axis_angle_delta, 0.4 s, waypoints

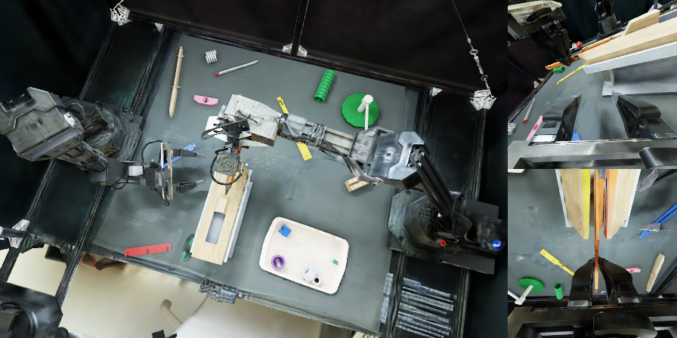R 63 67 118, 0 -1 -100, -1 100 -1, 4. L -22 155 67, 33 -92 -23, -90 -23 -37, 61. Camera -204 -40 936, 24 7 -97, 26 -97 0

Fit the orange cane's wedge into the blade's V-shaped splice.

right position: -0.1 0.6 0.0; rotation: 0.77 0.09 -0.64 0.7; gripper: 0.0
left position: 0.0 0.0 0.0; rotation: 0.96 0.09 -0.25 0.1; gripper: 6.1
